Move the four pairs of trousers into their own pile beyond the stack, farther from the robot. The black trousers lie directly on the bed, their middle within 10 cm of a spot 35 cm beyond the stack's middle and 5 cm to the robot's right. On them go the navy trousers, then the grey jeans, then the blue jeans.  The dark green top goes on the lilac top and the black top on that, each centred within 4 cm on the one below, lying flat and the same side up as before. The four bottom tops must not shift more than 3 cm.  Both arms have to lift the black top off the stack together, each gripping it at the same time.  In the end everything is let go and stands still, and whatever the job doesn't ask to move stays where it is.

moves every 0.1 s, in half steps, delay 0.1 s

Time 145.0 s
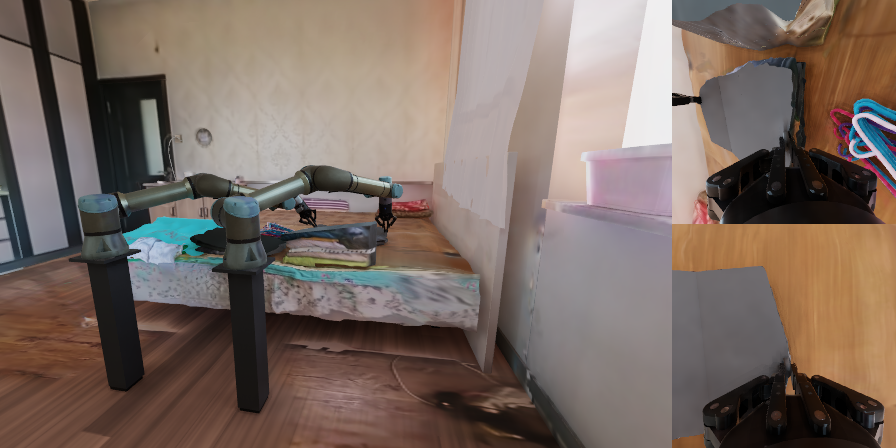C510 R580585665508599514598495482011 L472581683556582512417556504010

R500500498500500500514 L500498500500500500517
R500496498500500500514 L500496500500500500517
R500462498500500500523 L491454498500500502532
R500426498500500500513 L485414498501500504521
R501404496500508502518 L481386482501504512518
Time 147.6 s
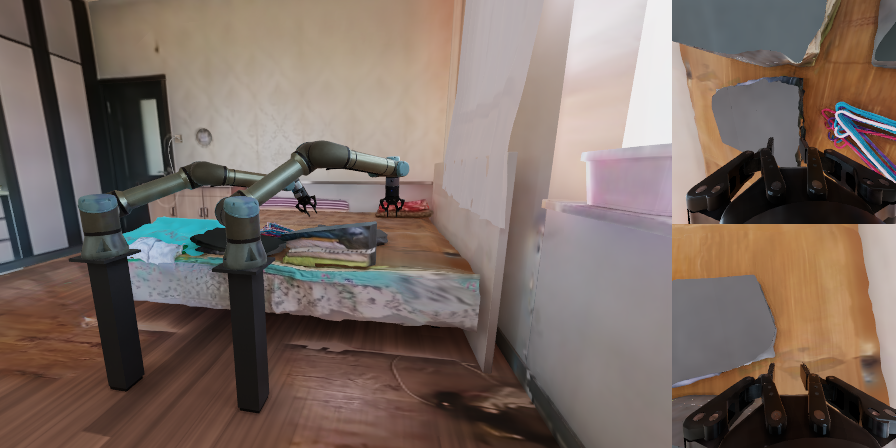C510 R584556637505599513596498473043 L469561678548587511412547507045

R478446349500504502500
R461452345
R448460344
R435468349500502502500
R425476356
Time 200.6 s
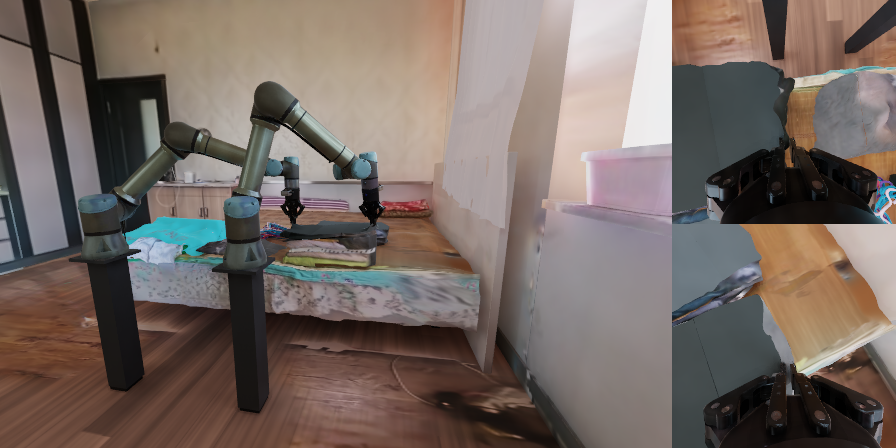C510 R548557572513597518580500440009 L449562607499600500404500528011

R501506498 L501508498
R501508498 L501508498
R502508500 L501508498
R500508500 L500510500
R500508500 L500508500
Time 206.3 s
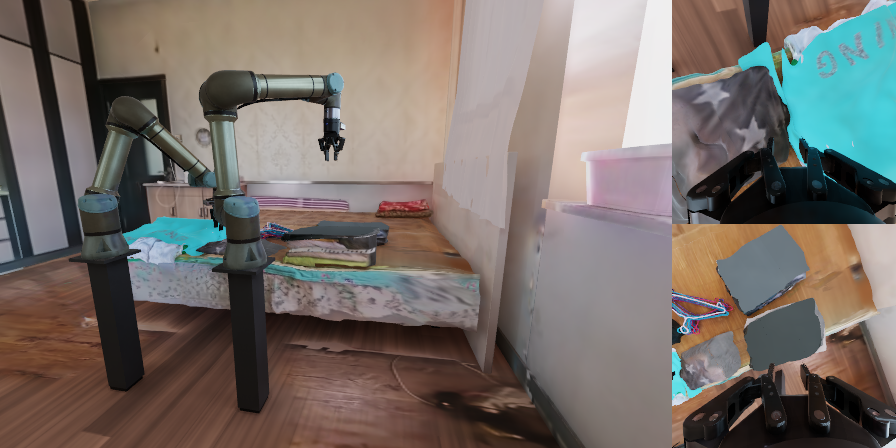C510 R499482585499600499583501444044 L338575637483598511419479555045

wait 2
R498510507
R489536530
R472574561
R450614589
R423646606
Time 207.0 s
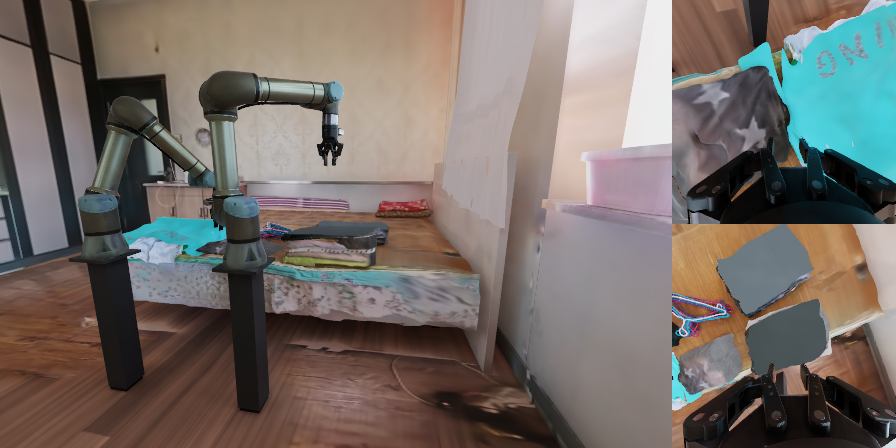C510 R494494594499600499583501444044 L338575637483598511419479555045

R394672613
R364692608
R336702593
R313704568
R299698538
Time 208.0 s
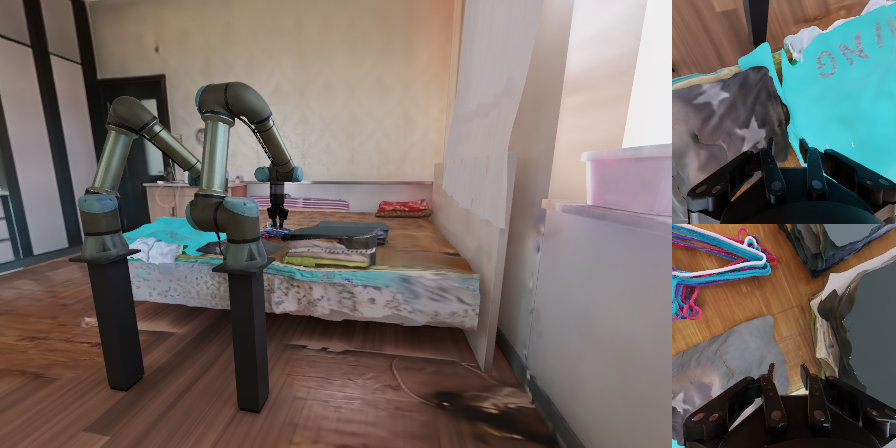C510 R419574612499600499583501444044 L338575637483598511419479555045

R436550469
R472522486
R493506496
hold
hold
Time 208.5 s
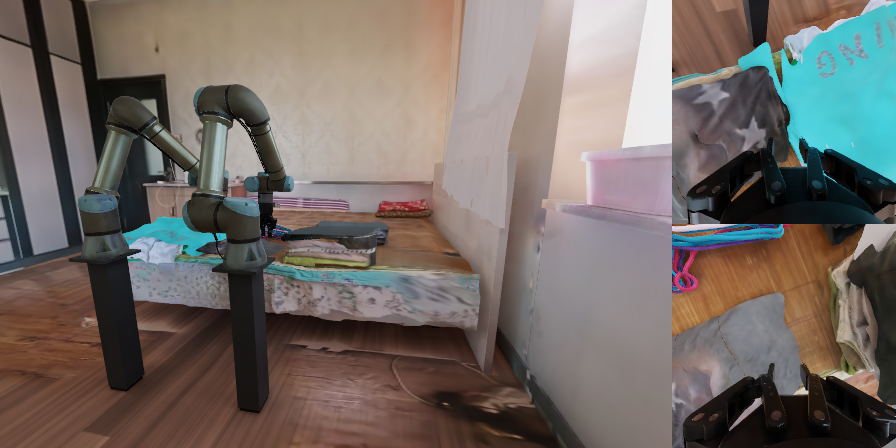C510 R413579609499600499583501444044 L338575637483598511419479555045

hold
R500502500 L500502500
R500504500 L500504500
R500506500 L500504502499502502500
R500508500 L500506500
R500508500 L502506501
R500508500 L502506500
R500506500 L502506500
R500506498 L502506500
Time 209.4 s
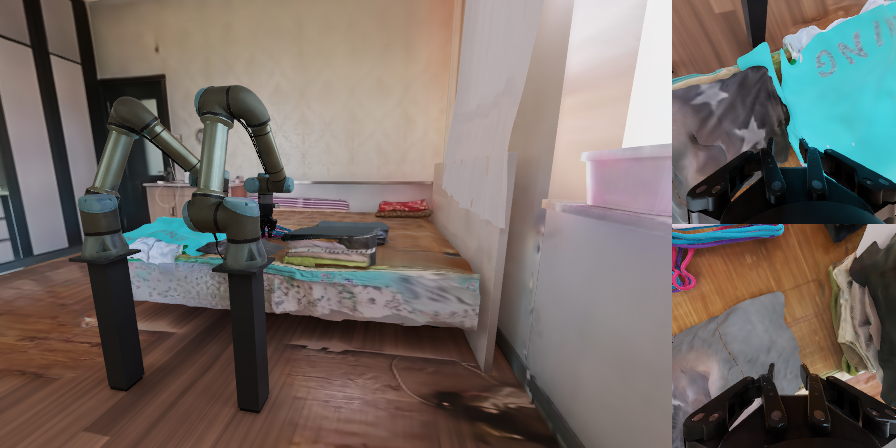C510 R413580609499600499583501444044 L338575638482598511419479555045

R500506498 L502506500502500501500
R501508498 L502506500
R502508500 L502506500
R502508500 L502508500
R500506500500502500500 L502508500
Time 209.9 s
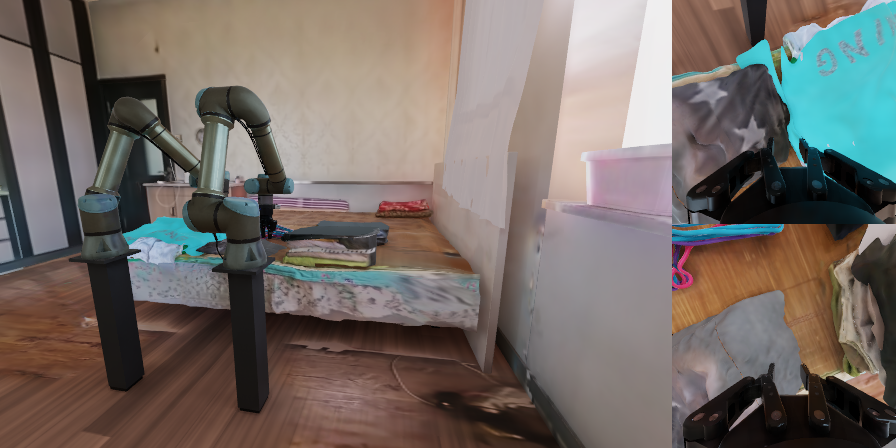C510 R413582609499600499583501444044 L339576638481598512420478555045

R500506500 L504506499
R500508500 L504506499500502502500
R502508500 L504506499
R501508498 L502506501
R501506498 L502506501
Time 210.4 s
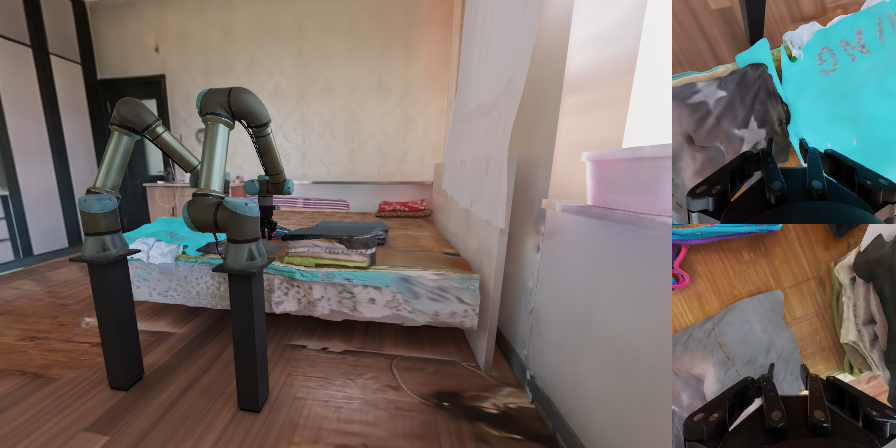C510 R413583609499600499582501443044 L339577638481597513420477556045

R500508500 L502506501
R500506500 L502506500
R500508500 L502506500500500502500
R502506500 L502506500
R502508500 L502506500
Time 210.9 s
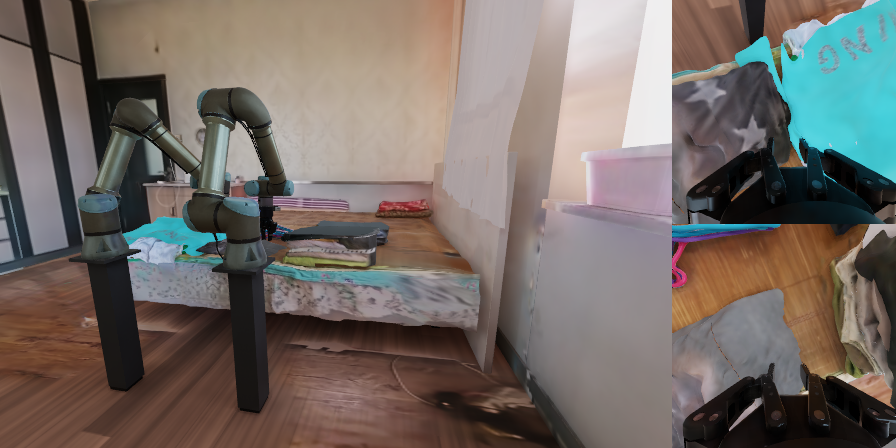C510 R413584609499600499582501443044 L339578638480597513420476556045

R502506500 L504506501
R500506500 L504504501
R500504500 L502504500
R500506500 L502504500
R501506498 L500504500
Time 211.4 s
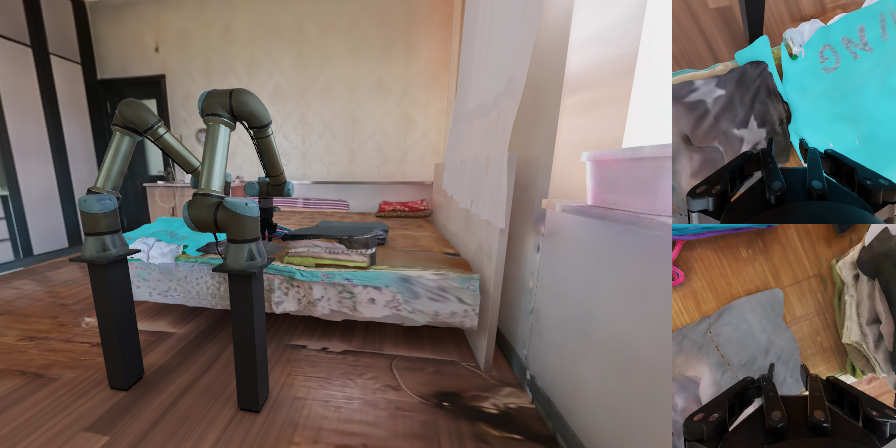C510 R413585609499600499582501443044 L339578638480597513420476556045

R501508498 L500506500
R502508500 L500504500
R500508500 L500506500
R500506500 L500504500
R500506500 L500504498
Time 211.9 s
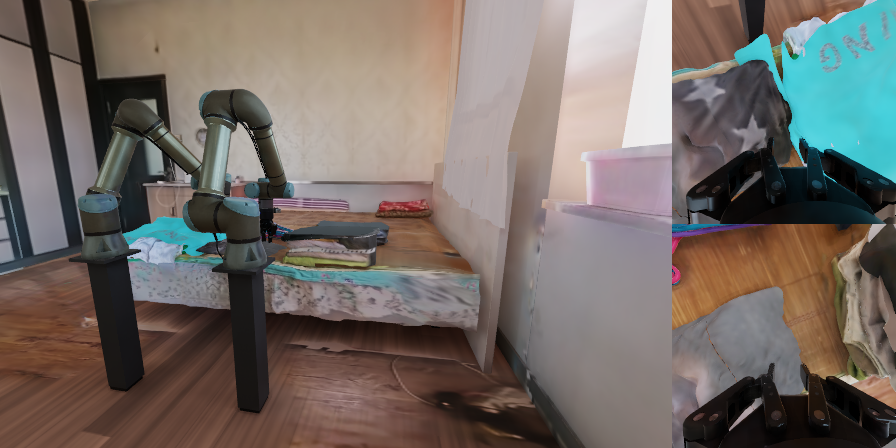C510 R413586609499600499582501443044 L339579638480597513420476556045

R502506500 L498504499
R502508500 L498506499
R501508498 L500504500
R500508498500502500500 L498504500
R502506500
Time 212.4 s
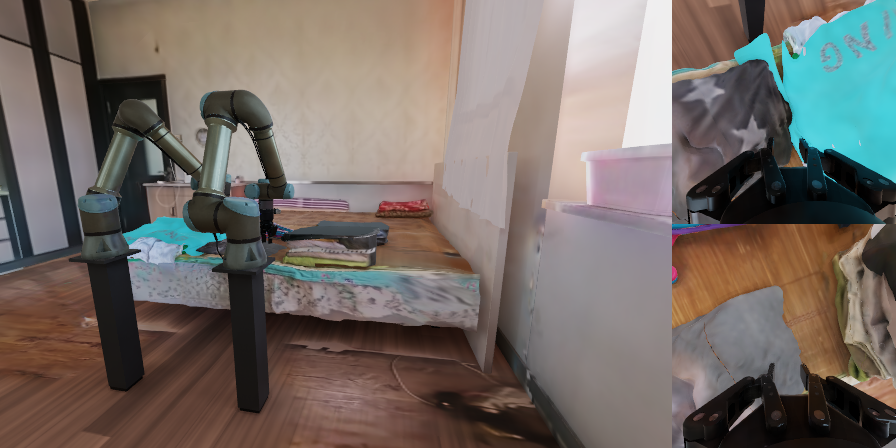C510 R413588609499600499582501443044 L339580638480597513420476556045

R502506500 L498504500
R502506500 L500504500
R500508500 L500504500
R500508500 L500504500
R500508500
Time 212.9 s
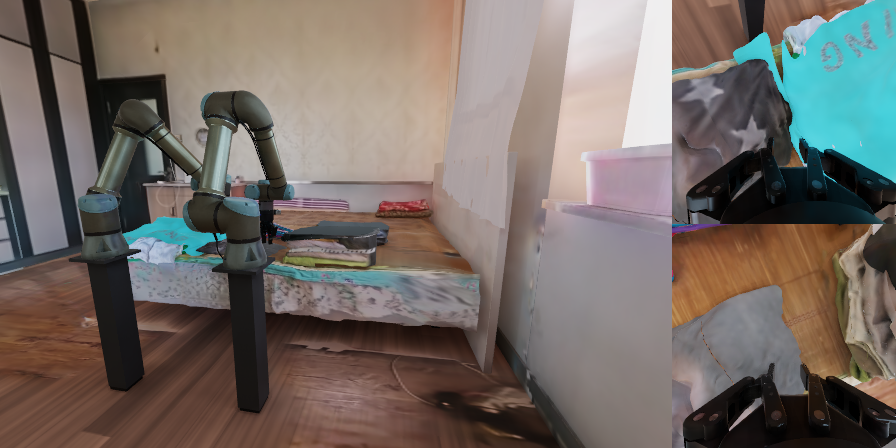C510 R414589609499600500582501443044 L339580638480597513420476556045

R501506498 L498504500
R501506498
R502506500 L498504500
R500508500
R500508500 L498504500
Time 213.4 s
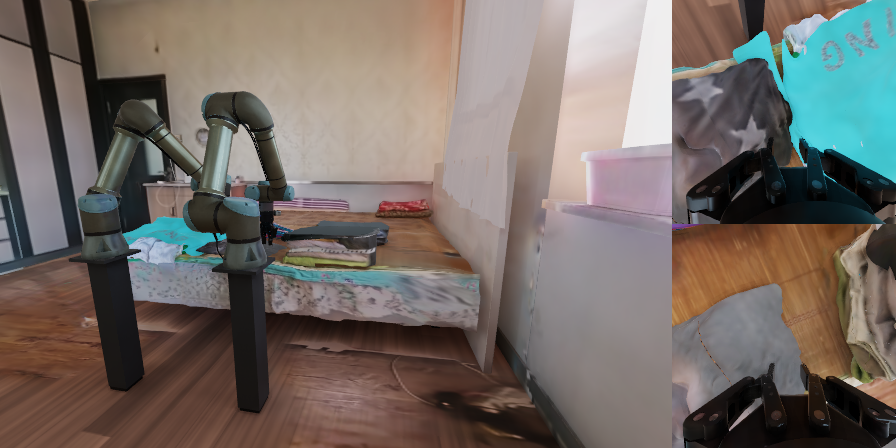C510 R414590608499600499582501443044 L339581638480597513420476556045

R500506500
R502504500
R502506500
R500506500 L500502500
R500508500
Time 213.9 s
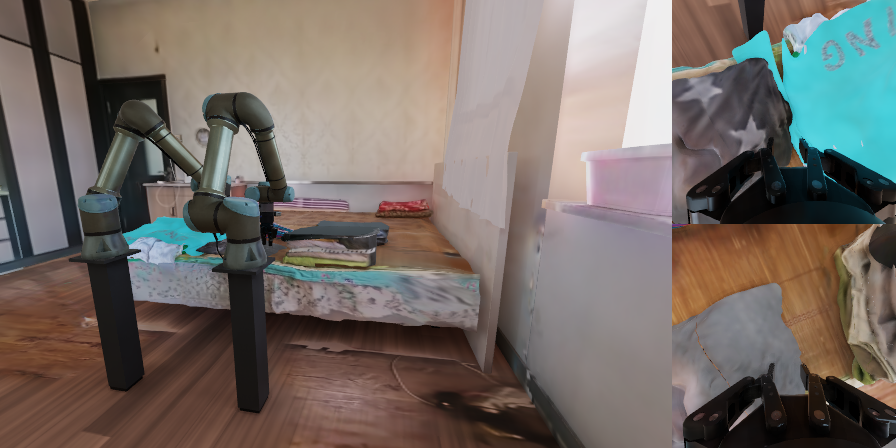C510 R414591608499600500582501443044 L339581638480597513420476556045

R500506500 L500502500
R500508500 L500502500
R500508498
R500508498
R500506500 L498502500
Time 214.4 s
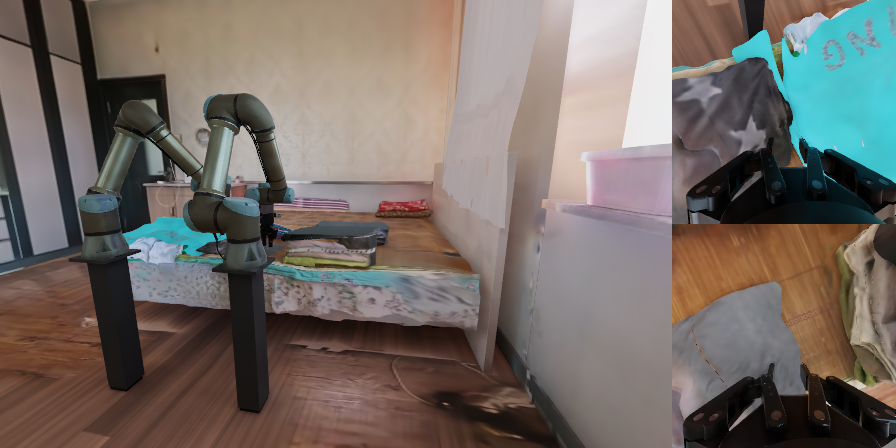C510 R414592608499600500582501443044 L339582638480597513420476556045

R500506500
R500506500
R500506500
R500508500 L500502500
R500508500
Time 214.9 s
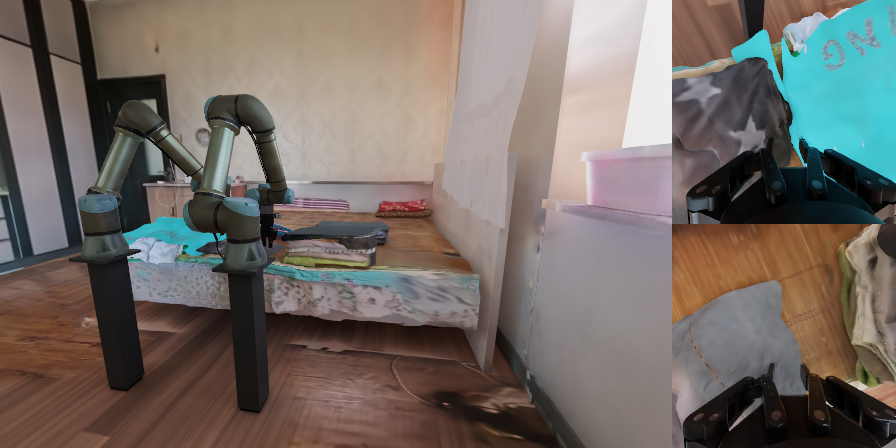C510 R414594608499600499582501443044 L339582638480597513420476556045

R500508500
R500504500
R500504500 L500504500
R500506500 L498506500
R500508500 L498506500
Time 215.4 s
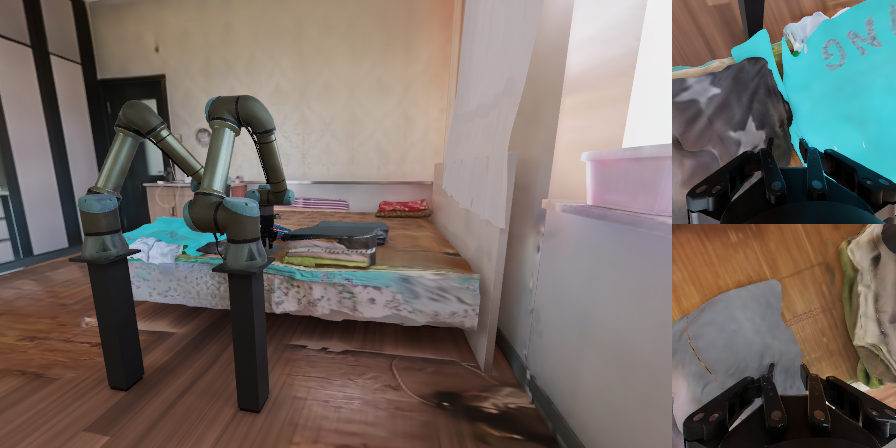C510 R414594608499600499582501443044 L339583638480597513420476556045

R500506498 L498504500
R500506498 L500504502
R500506498 L499506502
R500506500 L499506502
R500506500
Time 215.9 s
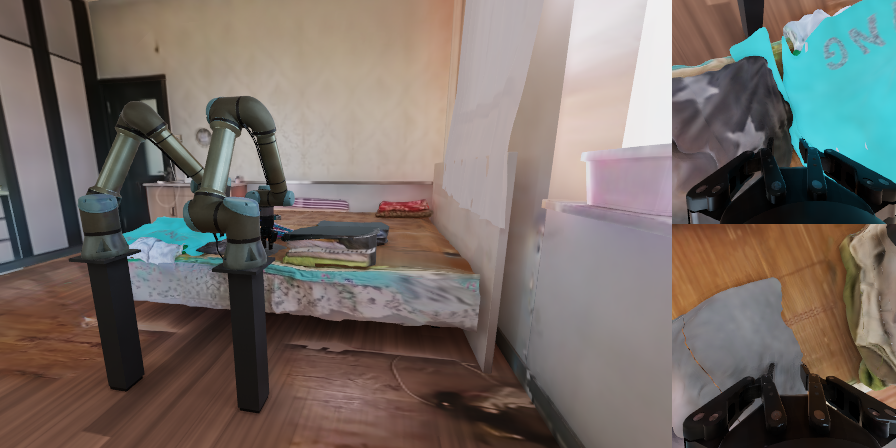C510 R414596608499600500582501443044 L338584639480597513420476556045

R500506500 L500504500
R500506500 L498504500
R500506500 L498506500
R500506500 L498504500
R500506500 L500506500
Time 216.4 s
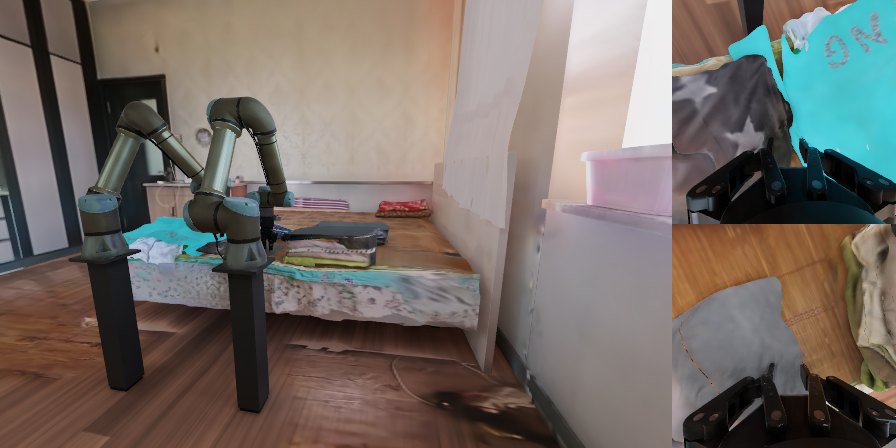C510 R414597608499600500582501443044 L338585639480597513420476556045

R500506500 L498506500
R500508500 L498506500
R500506500 L498504500
R500506498 L500504500
R500500500 L500500500
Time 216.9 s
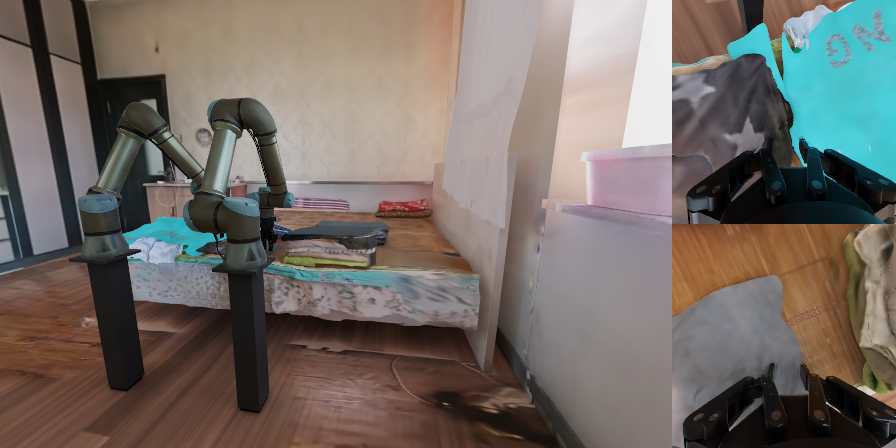C510 R414598609499600500582501443044 L338586639480597513420476556045

hold
R500498500
R500496500
R502494501
R502496501
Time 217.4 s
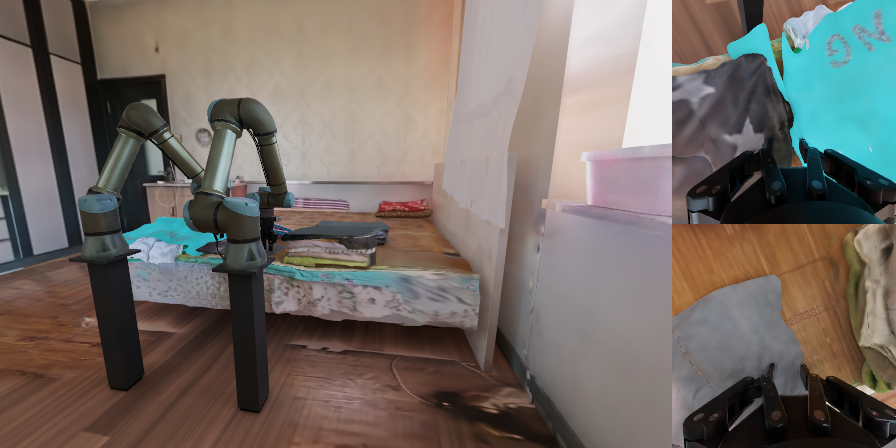C510 R414597608499600499582501443044 L338586639480597513420476556045

L500502502
L500504502
L500506502
L500506502502502501500
L499506502
L498508500
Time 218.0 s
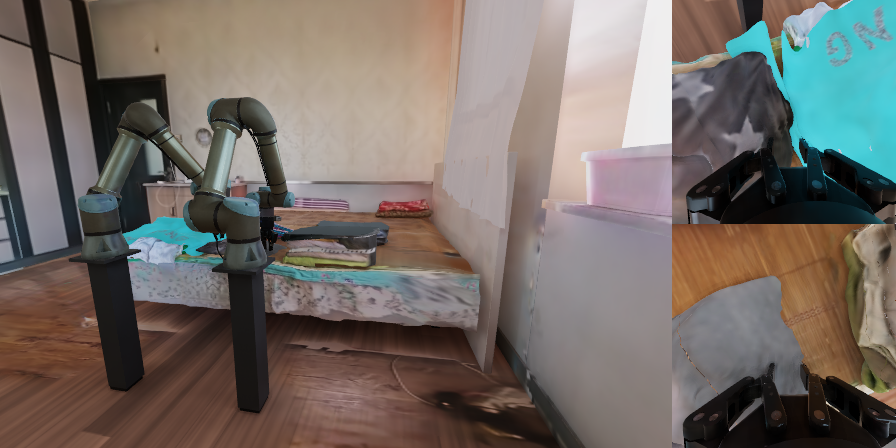C510 R414597608499600499582501443044 L338586639480597514421475556045

L498508499
L498508499
L498508499
L498508499
L500500500
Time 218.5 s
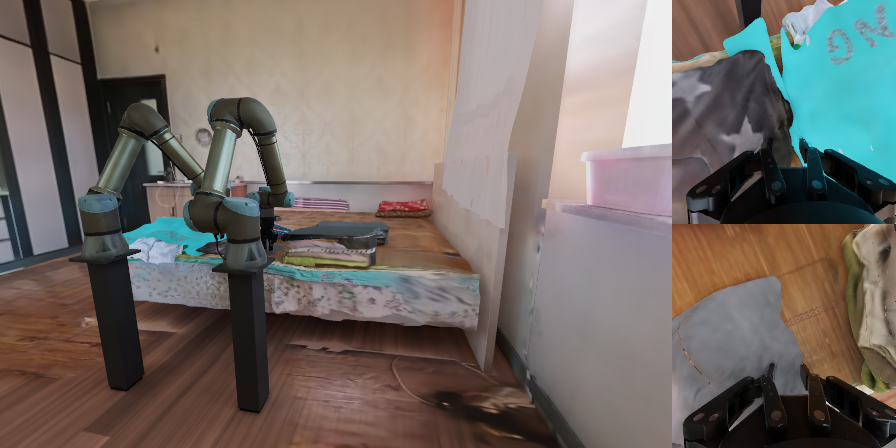C510 R414597608499600499582501443044 L338587640480597514421475556045

hold
hold
hold
hold
R500498500500500500460 L502498500500500500460
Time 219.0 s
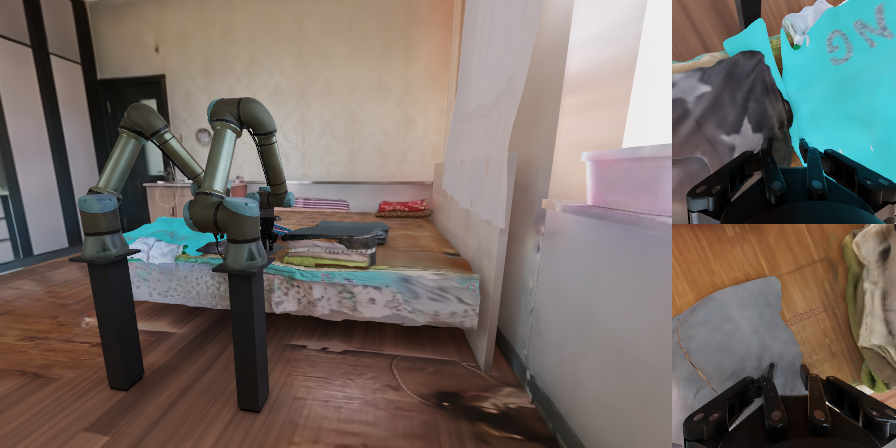C510 R414597608499600499582501443044 L338587639479597514421475556045

R500498500500500500460 L501496498500500498460
R500498500500500500460 L501494498500500498460
R500500500500500500475 L499496496500500498475
R496500501500500500490 L501498498500500500490
R496500501500500500490 L501500498500500500491
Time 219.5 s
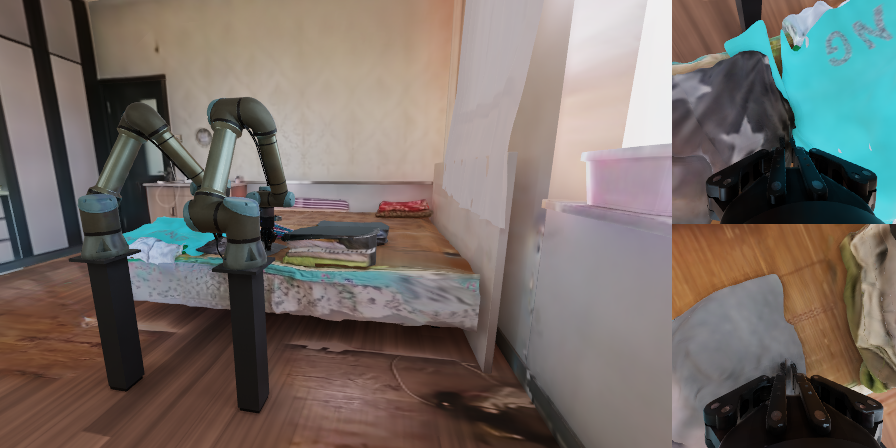C510 R414597609499600499582501443010 L338586639480597514421476556010

R498500499500500500490 L502500500500500500491
hold
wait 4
R498458499 L502470500
R498416499 L502442500
R500384500 L502418501
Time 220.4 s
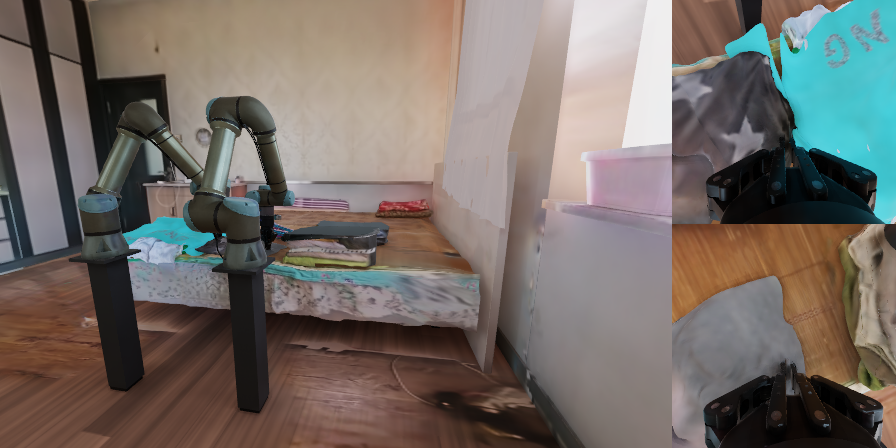C510 R414590609499600499582500442010 L338582639480597513421476556010

R500388498 L502420501
R500430498 L502448501
R500472498 L502478501
hold
hold
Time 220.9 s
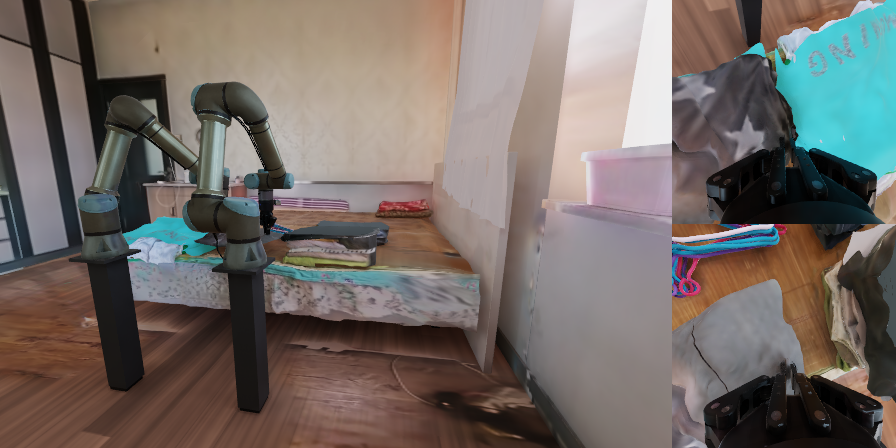C510 R414575609499600500582501443009 L338572639480597514421476556010

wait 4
R529464493 L529466493
R558428485 L558430485498500499491
R580400482 L580402482497500497491
R580402482 L578402482497500495491
R580402482500502500490 L578402482
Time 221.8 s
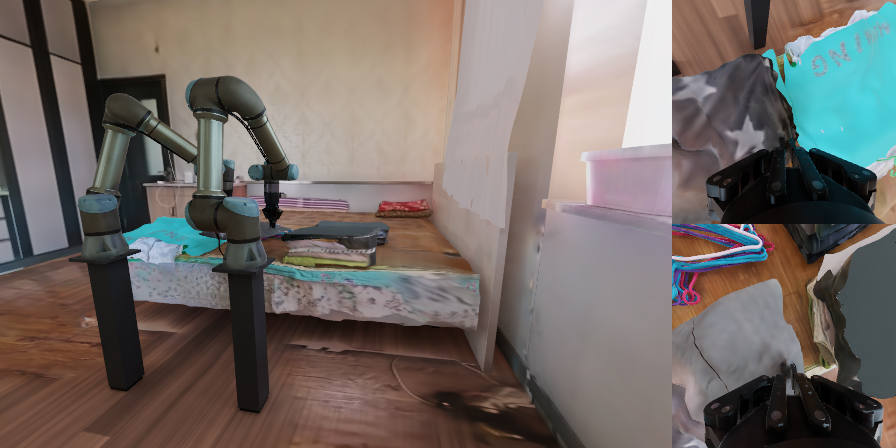C510 R426561605499600499582501443010 L350557636481598512421478557010

R582402481 L580402480499500496491
R588410480 L587412478497502495491
R596416478 L593420477497502495491
R574444483 L572450482
R549470490 L547476488
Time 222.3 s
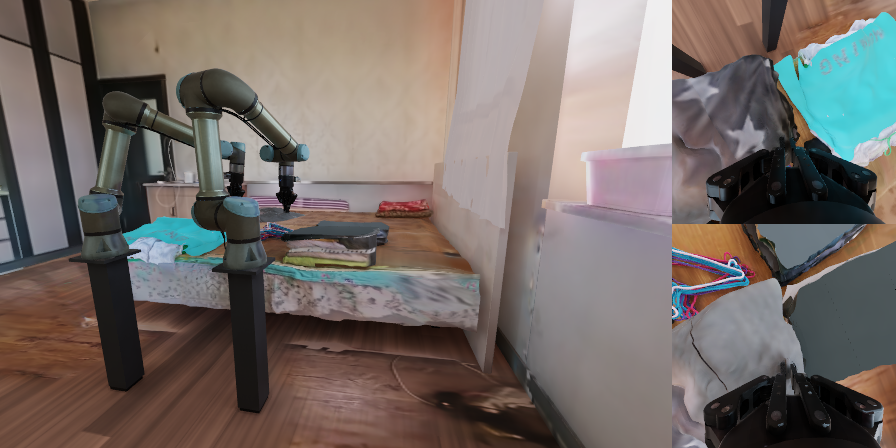C510 R446542600498600499581501442010 L370538632485598511420482558010

R530488495 L529492491498500499491
R532486494 L531490492
R532486494 L529492491
R532486494 L529492493
R532486494 L529492493498500499491
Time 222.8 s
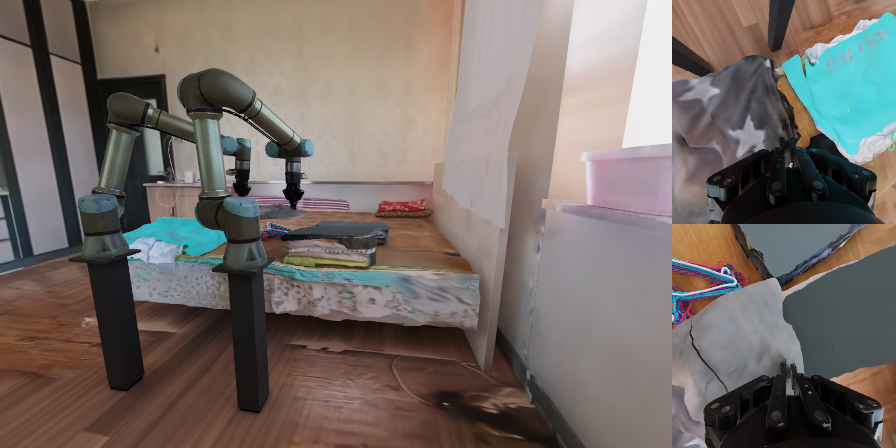C510 R452540599498600499581501442010 L376536630486599510420483558010

R530488495 L527492493
R529490493 L527496491
R532494494 L529498491
R533494494502502500490 L531500492500500498491
R533496494 L531500492
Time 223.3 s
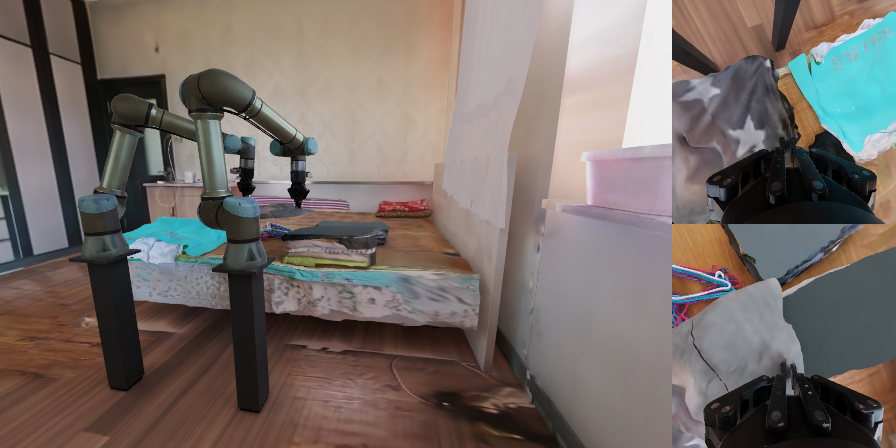C510 R459539597498600499581501442010 L383535628487599509420484558010

R533496494 L531500492
R533496494 L531500492498502499491
R533496494 L531500492
R530496495 L527500493
R532496494 L529500491
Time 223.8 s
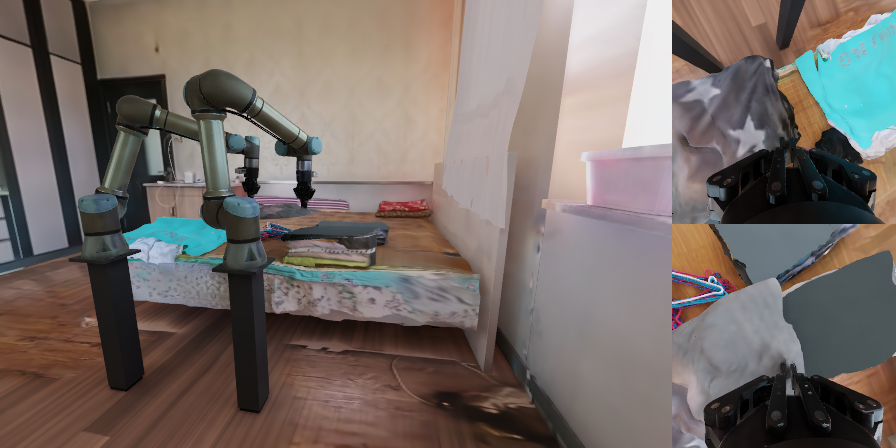C510 R466539595498600500581501441009 L390534627489599508420486559010

R532496494 L529502493
R533498492 L531502490498500499491
R533498492 L531502492
R533498494 L531500492
R533496494 L531502492
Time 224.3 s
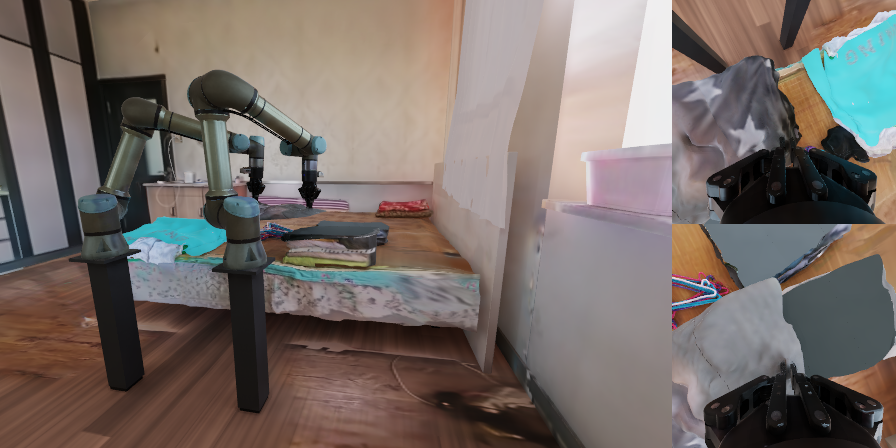C510 R474538593498600500581501441009 L398534625490599507420487559010

R533498494 L531502492498500499491
R531498492 L529502491
R532498494500502498490 L529500493
R533496494 L529500491
R535498493 L531502492
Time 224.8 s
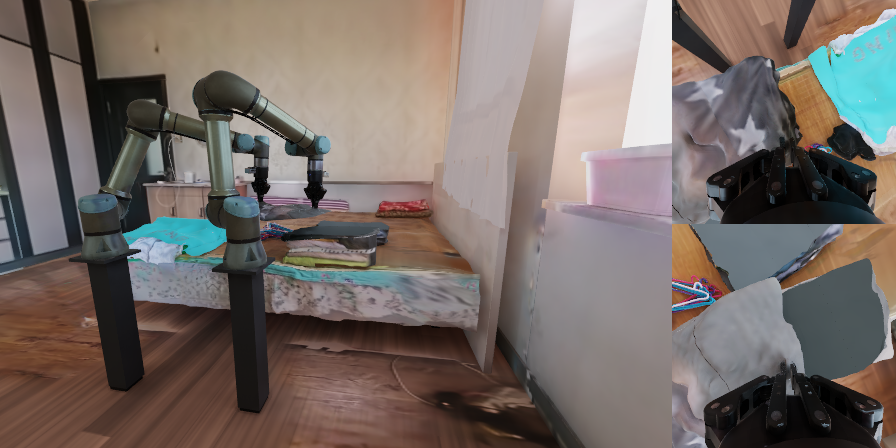C510 R480538592499600499580501441009 L404534624490599506420489559010

R535498493 L529502491500500498491
R533498494 L529502493
R533496494 L531500492498500499491
R533496494 L533502492
R532498494 L529502493498502499491
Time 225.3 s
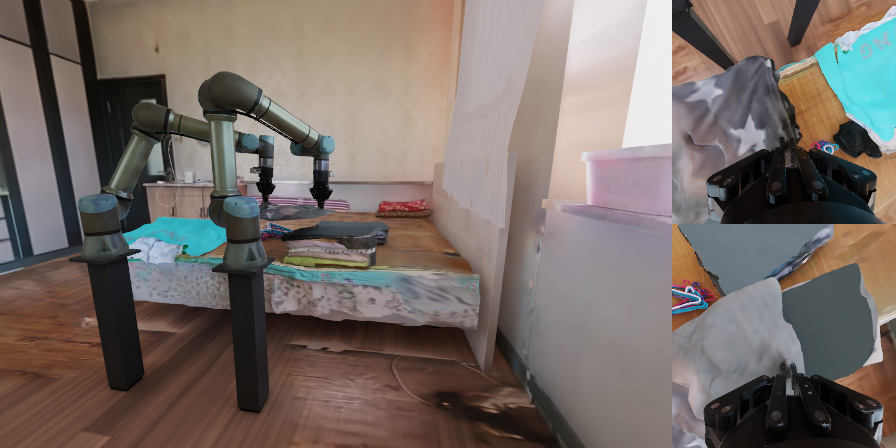C510 R487538590499600499580501441009 L412534622492600505420490559010

R531498492 L527502491
R533498492 L529500493
R535496493 L531502492
R533498494 L531502492498500499492
R533498494 L531502490
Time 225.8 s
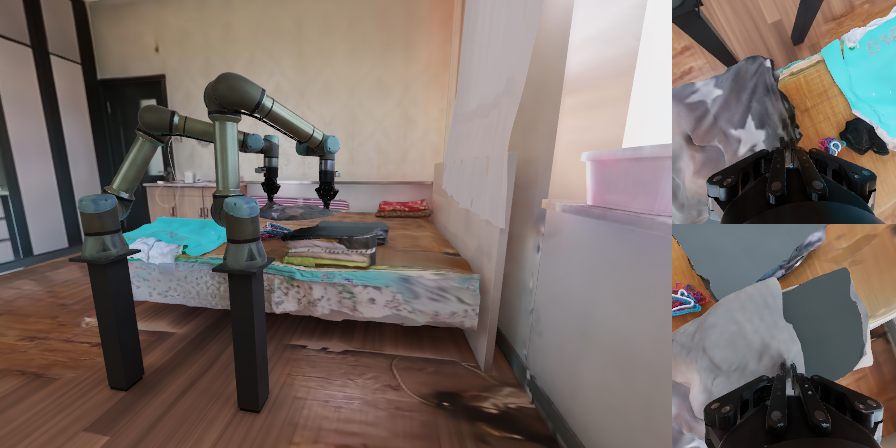C510 R494538588499600499580501441009 L419534620493600505420491560010

R533498492 L531502490
R535496493 L531502492
R532496494 L529502493
R532498494 L529500493498500499492
R531498492 L529502491
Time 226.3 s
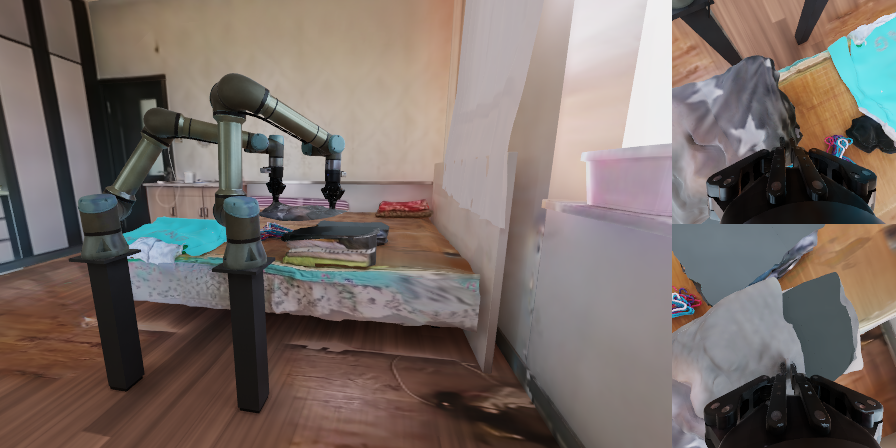C510 R501538586499600499580501441009 L426534619494600504420493560010

R533498492 L531502490
R535496491500502500490 L531502492
R535498491 L531502492500500498492
R533498494 L531502492
R533498494 L529502493
